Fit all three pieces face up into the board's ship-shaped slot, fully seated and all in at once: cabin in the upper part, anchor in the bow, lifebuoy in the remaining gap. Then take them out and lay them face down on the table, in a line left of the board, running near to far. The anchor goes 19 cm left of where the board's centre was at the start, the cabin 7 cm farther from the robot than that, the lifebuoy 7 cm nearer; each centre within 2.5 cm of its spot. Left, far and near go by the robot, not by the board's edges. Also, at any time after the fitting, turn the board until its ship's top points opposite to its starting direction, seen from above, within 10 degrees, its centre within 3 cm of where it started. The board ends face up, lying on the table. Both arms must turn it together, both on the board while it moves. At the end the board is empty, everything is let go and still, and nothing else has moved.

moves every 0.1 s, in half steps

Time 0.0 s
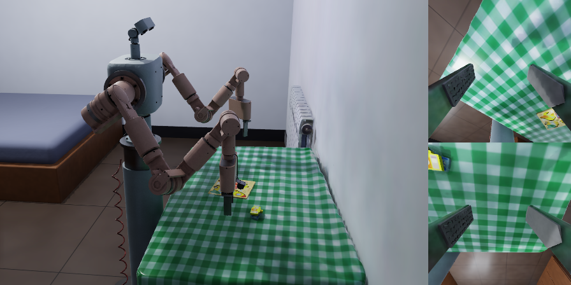C520 R511681589502600500489500401082e464648573 L532682798502600502561500421082e487650778

R503500503500496500500e502500501
R511506512502488499500e503498503
R522508523502476499500e506496506
R531512535504464499500e512492510
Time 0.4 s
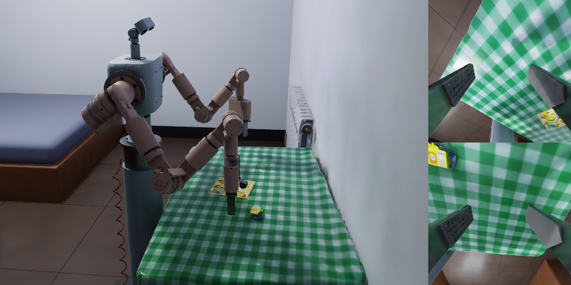C520 R515682592502600502503502400082e465647574 L532682798502600502561500421082e487650778

R539514545505456497500e515488511
R543516553506450495500e517486512
R545518559507442496500e519484514
R547522566507438496500e522480517
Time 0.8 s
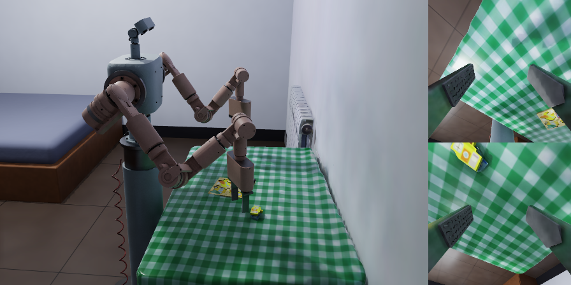C520 R524686603503600507543506410082e469644576 L532682798502600502561500421082e487650778

R546524568506438495500e524478518
R544524568506438494500e524476518
R542524563504440493500e523478515
R539526558504444493500e521476515
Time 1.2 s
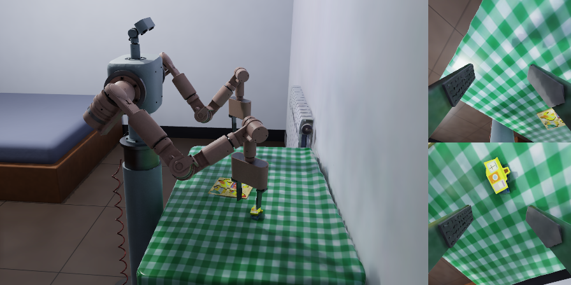C520 R533691617502599513580506440082e474639580 L532682798502600502561500421082e487650778

R536526553504446493500e521476515
R530526545502452492500e517478513
R528524538500458492500e515480513
R527520529500464492500e514482510
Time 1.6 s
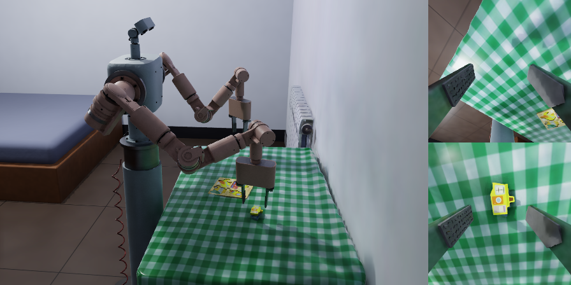C520 R539696626503599515596501471082e477635582 L532682798502600502561500421082e487650778

R521518521500470494500e512484510
R514514515499480496500e508490507
R510508509501490498500e505494506
R505504504e501498502
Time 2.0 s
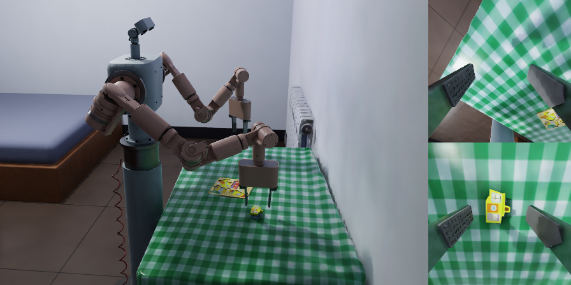C520 R542699628504599515599499484082e479632583 L532682798502600502561500421082e487650778

R499502502
hold
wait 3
R499514502500502500500e497508503
R498540508500506500500e489524509
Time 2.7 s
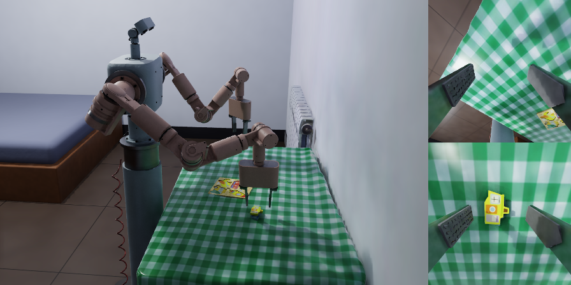C520 R542700629504599515599498483082e479633584 L532682798502600502561500421082e487650778

R495546511500508500500e486528511
R493526508e492516506
R497506503
hold
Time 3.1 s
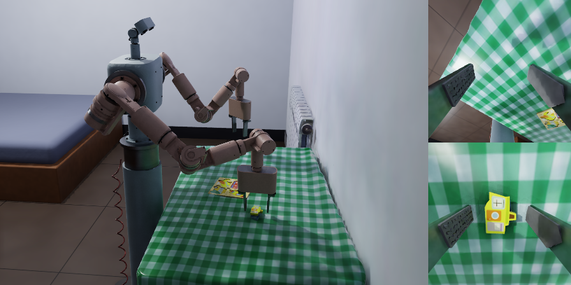C520 R541705630504599515598499481082e477636585 L532682798502600502561500421082e487650778

hold
hold
R500500500500500500460
R500500500500500500460
R500500500500500500483
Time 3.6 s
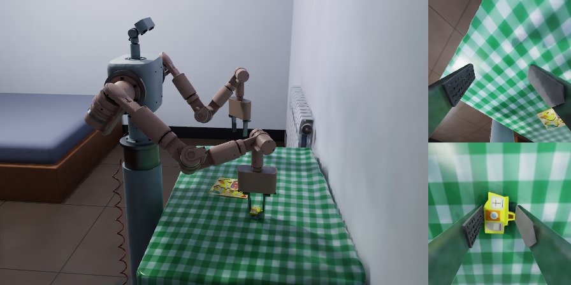C520 R541705630504599515598499481046e477636585 L532682798502600502561500421082e487650778

R500500500500500500495
hold
hold
R500476500500500500506
R500452500
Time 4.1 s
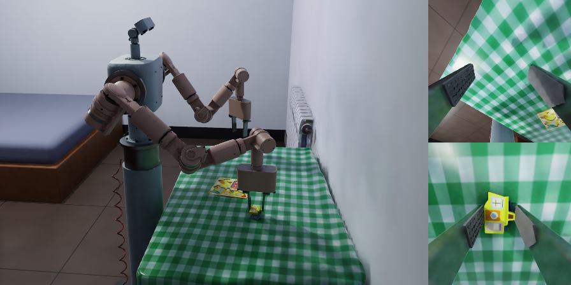C520 R541703630504599515598499481046e477636585 L532682798502600502561500421082e487650778

R502466499
R502488499
hold
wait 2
R497504518e501504511
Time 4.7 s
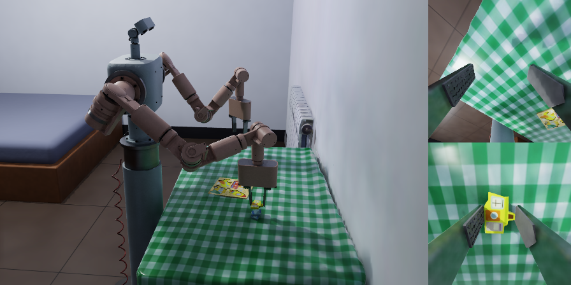C520 R542699630505599515598498480046e479634586 L532682798502600502561500421082e487650778

R491514564498504501500e506508542
R479524623498506501500e511512581
R467524670496504499500e509512607
R455520697497504495500e505508627
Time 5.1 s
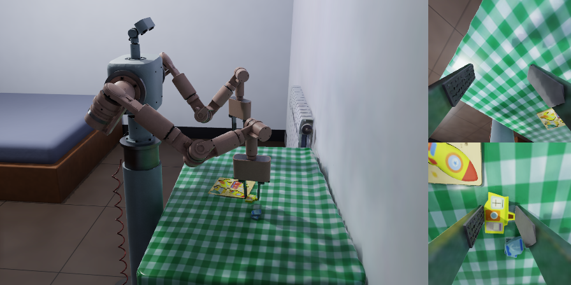C520 R537703656506599512596498474046e480636601 L532682798502600502561500421082e487650778

R447508701498504493500e496504630
R445496688500502492500e491496625
R452488653503502490500e487494598
R467488595502500494500e490494562
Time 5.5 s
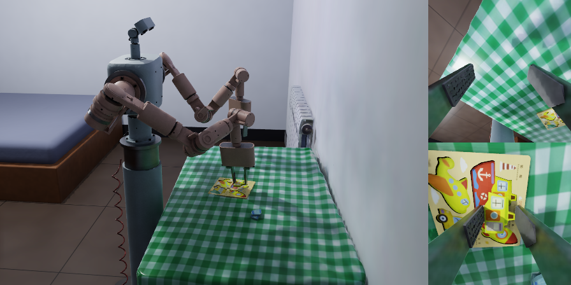C520 R527703690512599512595493470046e479636623 L532682798502600502561500421082e487650778

R486496540e496496528
R497498510
hold
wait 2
R505508506e497504503
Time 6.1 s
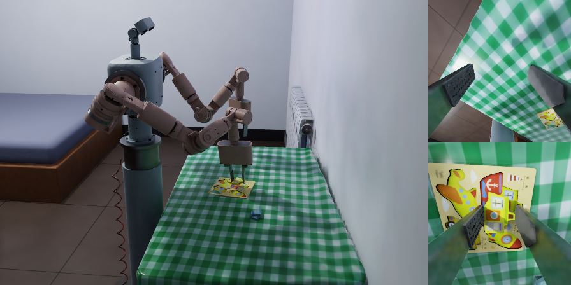C520 R526703693512599512595492471046e478635626 L532682798502600502561500421082e487650778

R509522511501500498500e493508510
R509524511503498497500e491510508
R503514505e495508503
R500504500
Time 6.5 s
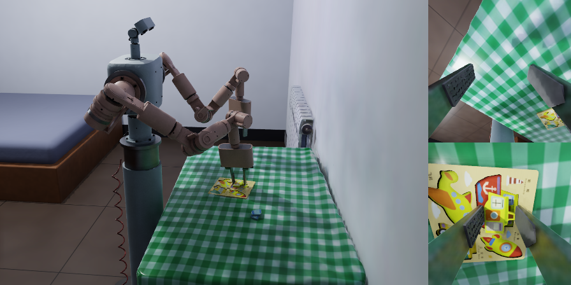C520 R527707695513598513595491471046e477637627 L532682798502600502561500421082e487650778

hold
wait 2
R503502503e500498508
R506508508e496498520
R506512508e494498521
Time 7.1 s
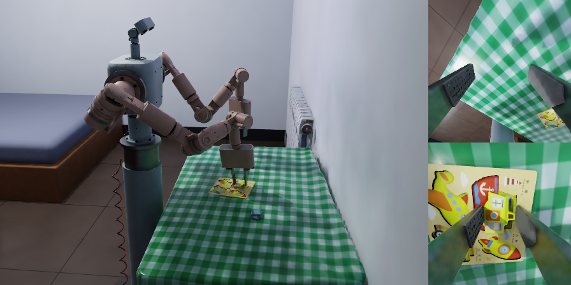C520 R528708695513598513595491471046e476637628 L532682798502600502561500421082e487650778

R503506505e498498514
hold
hold
hold
hold
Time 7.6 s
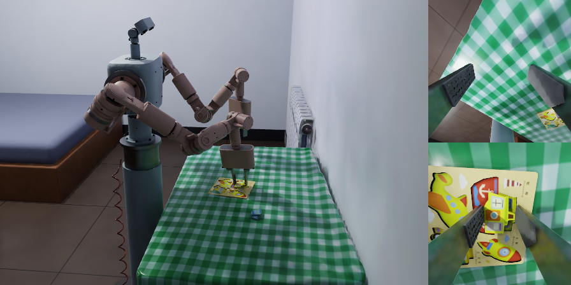C520 R529708695513598513595491471046e476637629 L532682798502600502561500421082e487650778

R500500500499500502514
R500500500499500502510
hold
hold
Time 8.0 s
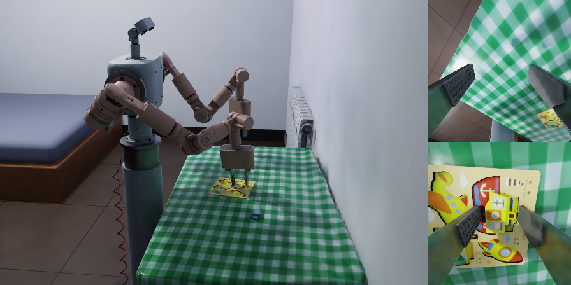C520 R528709695512598513595492471056e476637630 L532682798502600502561500421082e487650778

hold
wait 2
R506500495
R514500489498502499500
R513498491
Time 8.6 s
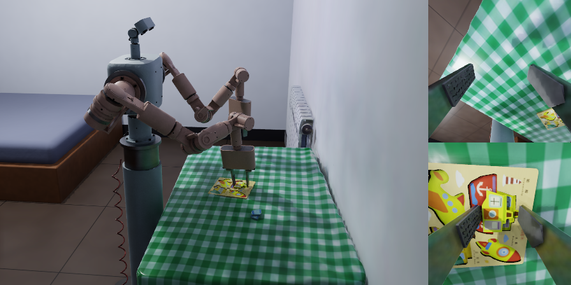C520 R529709694512598512595492471056e476636630 L532682798502600502561500421082e487650778

R510498495
R509498498
R508498502502498501500
R508498502
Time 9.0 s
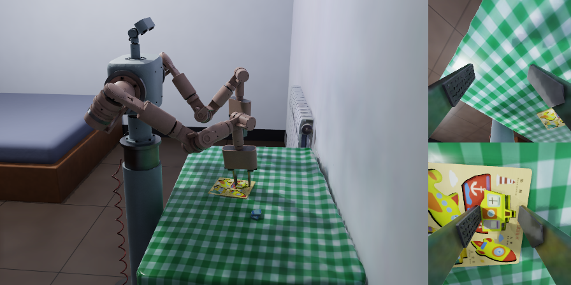C520 R531709694512598513595492471056e477635630 L532682798502600502561500421082e487650778

R509498498
R509500497e511486493
R509500497e511484493
R507500498
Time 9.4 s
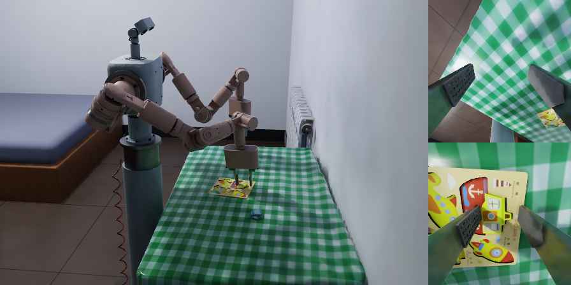C520 R533708694512598514596492472056e478633629 L532682798502600502561500421082e487650778

R501502498
R501500496498502499512
R502496492498502499512
R501486496500500500518
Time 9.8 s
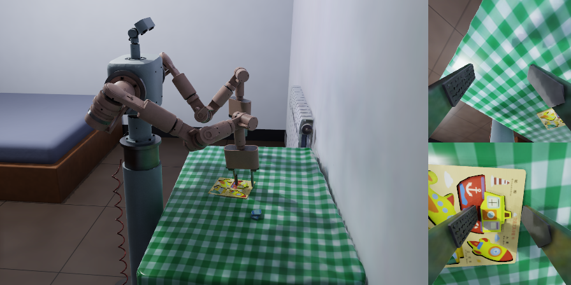C520 R533708693512598513595492471072e479632629 L532682798502600502561500421082e487650778

R501474498500500500514
R501454498500500500505
R500438500
R502460501e515476492
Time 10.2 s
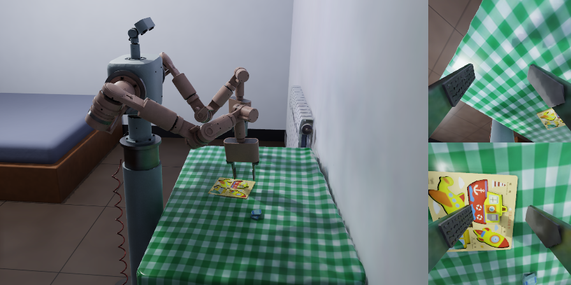C520 R533699693512598513595492471081e481630628 L532682798502600502561500421082e487650778

R504488501e508486494
R503498497
hold
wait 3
R505504483e502502486
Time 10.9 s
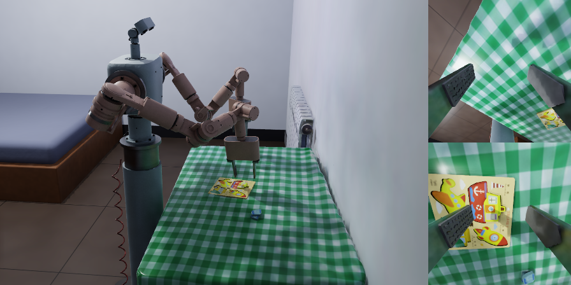C520 R534698693513598513595492471081e482628625 L532682798502600502561500421082e487650778

R519514437499498502500e509506448
R535524377501494504500e515506402
R540526328502494507500e512504364
R536520300502496507500e502498342
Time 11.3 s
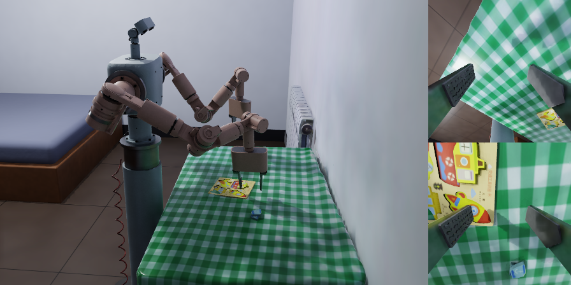C520 R538702672509599514597495476081e484629609 L532682798502600502561500421082e487650778

R525510294503496505500e489490338
R514500308503496503500e477484347
R503494344504498501500e474482377
R499494401e480488423
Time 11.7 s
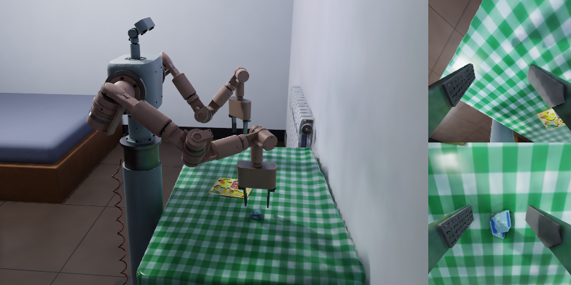C520 R541702632505598518598498480081e480627579 L532682798502600502561500421082e487650778

R499498456e490494470
R501500490
hold
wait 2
R500506500500494500500e501502504
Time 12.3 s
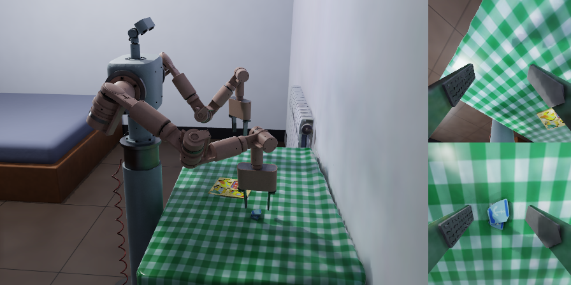C520 R541702629506598518598498479081e479626576 L532682798502600502561500421082e487650778

R498520499500480500500e502506509
R496530499499472502500e500510513
R496526499499478502500e500510513
R498512501500492500500e499506504
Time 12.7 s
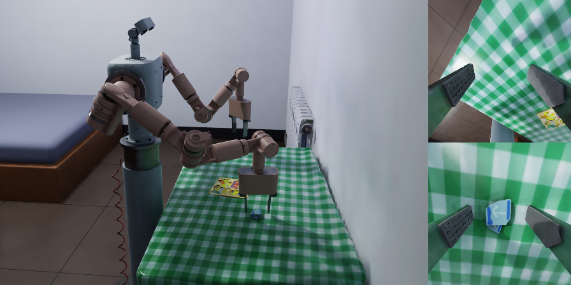C520 R541706629503598518600498497081e479627578 L532682798502600502561500421082e487650778

R498504501
hold
hold
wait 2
R501500498e501498498
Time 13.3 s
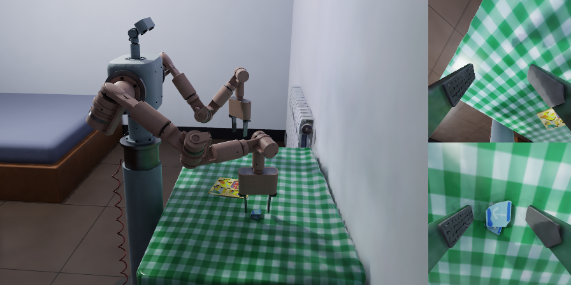C520 R541706629503598518600498497081e479627578 L532682798502600502561500421082e487650778

R501500496e500494492
R501500496500502500500e500492492
R501502496e500496494
hold
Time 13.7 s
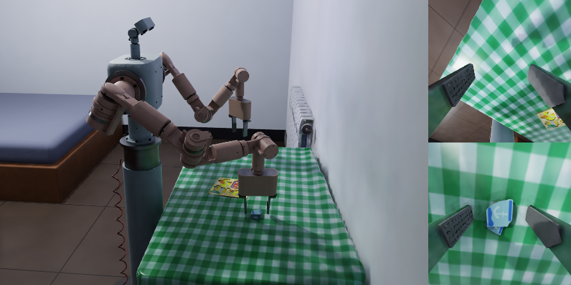C520 R541707629503598518600498496081e479627577 L532682798502600502561500421082e487650778

hold
hold
hold
R500500500500500500460
R500500500500500500460
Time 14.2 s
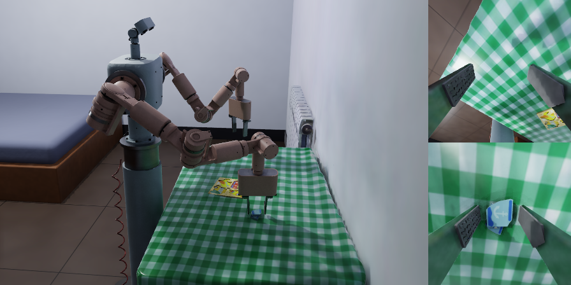C520 R541707629503598518600498496052e479627577 L532682798502600502561500421082e487650778

R500500500500500500476
R500500500500500500488
R500500500500500500494
R500500500500500500495
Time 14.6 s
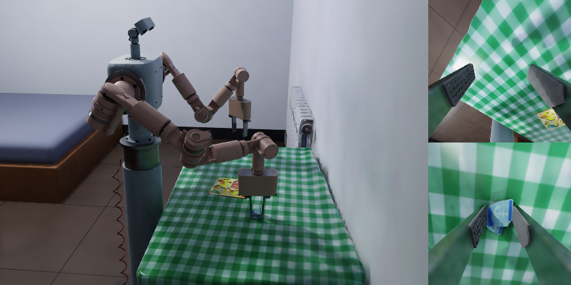C520 R541707629503598518600498496038e479626577 L532682798502600502561500421082e487650778

R500500500500500500495
R500500500500500500505
R500476500
R500452500
R500442500
R502440499
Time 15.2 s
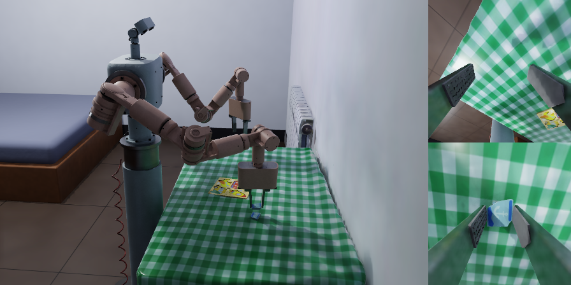C520 R540700629502598518600498496038e480623576 L532682798502600502561500421082e487650778

R502466499
R502490501
hold
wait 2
R498506514e502506509
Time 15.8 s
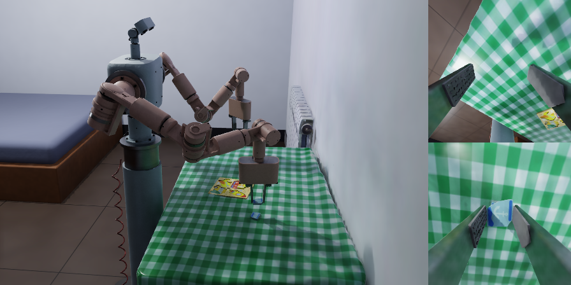C520 R541695629503598518600498496038e481622577 L532682798502600502561500421082e487650778

R491524556496504501500e506522542
R481542611494508500500e510542585
R468548660494510498500e506556619
R454544693495512494500e496560643
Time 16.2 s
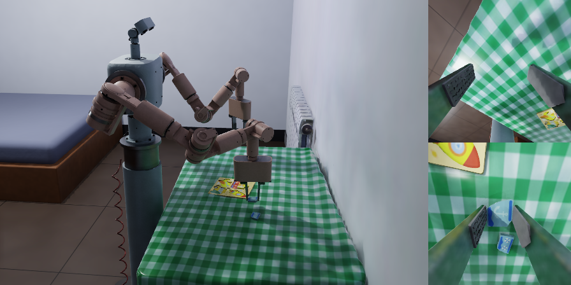C520 R537703652506599513599496486038e482629594 L532682798502600502561500421082e487650778

R443530717500514492500e484556658
R438508713505516491500e472544655
R437492694509516492500e464532640
R448482651508514494500e465520609
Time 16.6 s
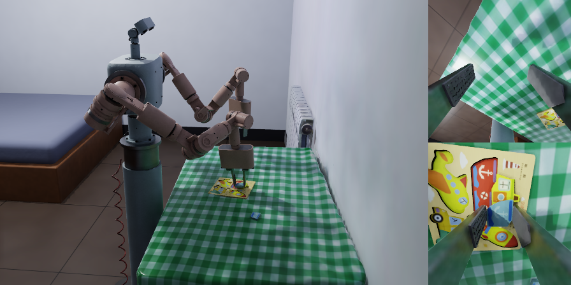C520 R527705688513598513596491474038e478638621 L532682798502600502561500421082e487650778

R465484594506508495500e476510566
R483492541e490504526
R495500509
hold
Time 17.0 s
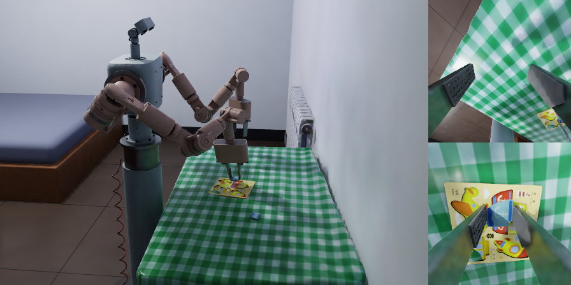C520 R523703701515598516595490470038e475639630 L532682798502600502561500421082e487650778

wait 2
R503506505e497502503
R506518514502500501500e492504512
R507520519e492506514
R503510511e496504507
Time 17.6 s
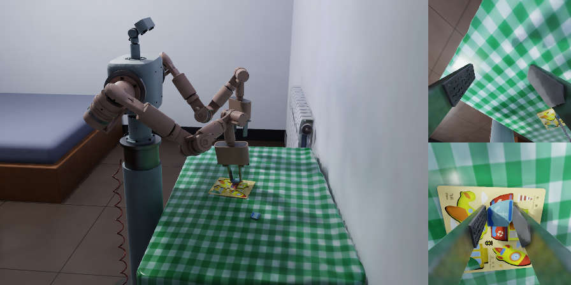C520 R524706703515598516595490470038e474639632 L532682798502600502561500421082e487650778

R499502504
hold
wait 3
R503502503502498499500e498502499
R508506509e496504505
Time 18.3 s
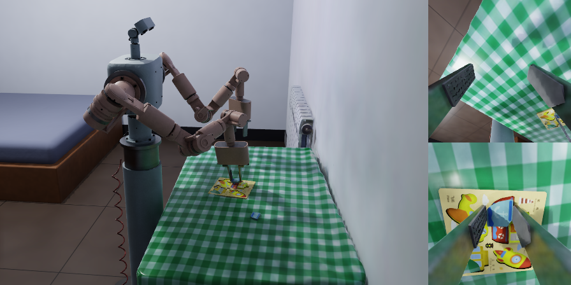C520 R524706704515597517595490471038e473639632 L532682798502600502561500421082e487650778

R508508509e495500509
R503506505e498500506
hold
hold
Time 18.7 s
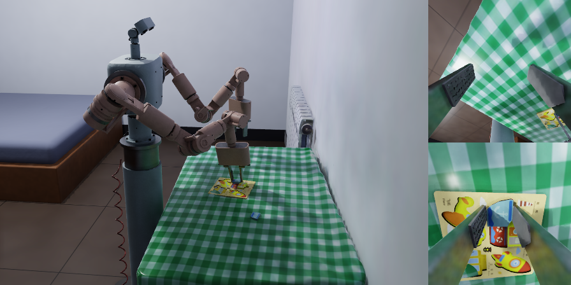C520 R525708704516597517595490471038e473639633 L532682798502600502561500421082e487650778

hold
hold
R500500500500500500514
R500500500500500500510
hold
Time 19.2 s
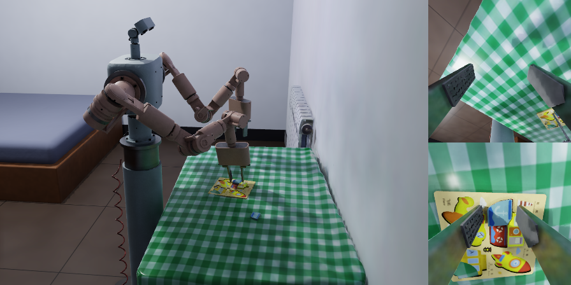C520 R525708704516597517595490471049e473639633 L532682798502600502561500421082e487650778

hold
hold
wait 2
R504498499
R508496500
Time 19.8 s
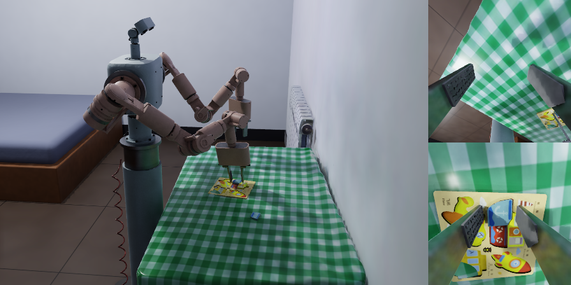C520 R525708704515597517595490471049e473639633 L532682798502600502561500421082e487650778

R510498501
R508498500
R507498498
R507500498e512490489
